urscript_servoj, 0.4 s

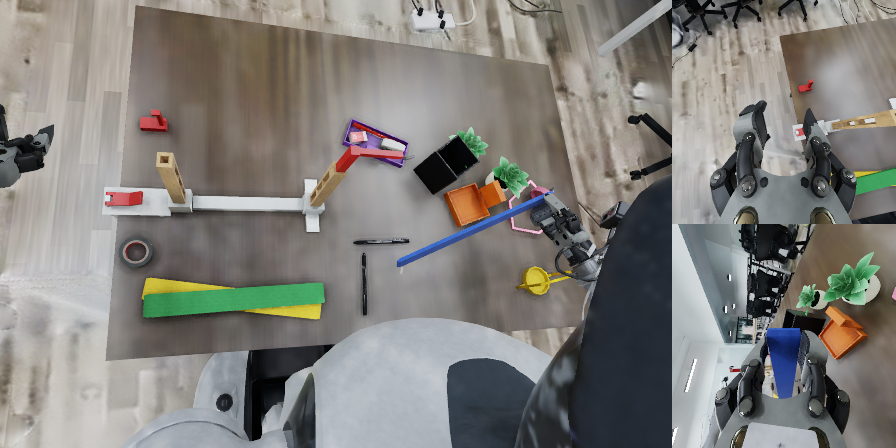R joints -60 19 10 -109 59 -46 -10, 360 -457 207, 93 28 -25, -14 -37 -92, 44. L joints -33 20 35 -108 12 -10 -24, 434 490 270, 82 -16 -56, -19 -98 0, 47. Camera 141 208 875, 24 -26 -94, -6 -96 26
servoj([-1.0454, 0.3239, 0.1707, -1.9053, 1.0246, -0.7964, -0.1680]) # right
rq_move(161) # right
servoj([-0.5674, 0.3537, 0.6092, -1.8873, 0.2089, -0.1768, -0.4129]) # left
rq_move(156) # left

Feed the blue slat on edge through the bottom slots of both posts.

servoj([-1.0015, 0.0278, 0.0235, -1.8290, 0.7715, -0.9460, -0.6832]) # right
rq_move(255) # right
